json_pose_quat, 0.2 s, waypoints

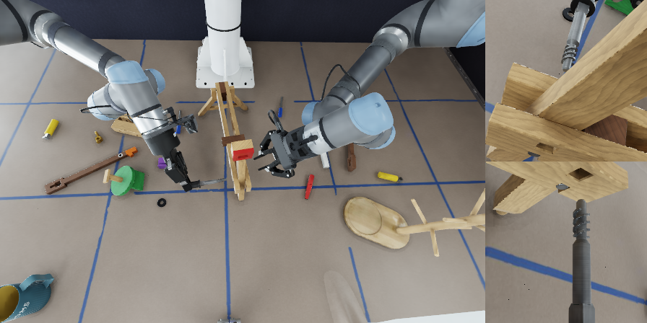R 624 -113 150, 65 34 -68, 70 10 71, 18. L 568 98 161, -5 -58 -81, -89 -34 30, 31. Camera 807 5 703, -41 7 -91, 6 100 5
{"right": {"position": [0.624, -0.113, 0.150], "rotation": [0.163, 0.566, 0.723, 0.362], "gripper": 0.018}, "left": {"position": [0.568, 0.098, 0.161], "rotation": [0.274, 0.805, -0.507, 0.141], "gripper": 0.031}}

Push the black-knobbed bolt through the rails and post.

{"right": {"position": [0.622, -0.105, 0.150], "rotation": [0.163, 0.565, 0.723, 0.362], "gripper": 0.000}, "left": {"position": [0.568, 0.091, 0.158], "rotation": [0.274, 0.804, -0.508, 0.142], "gripper": 0.000}}
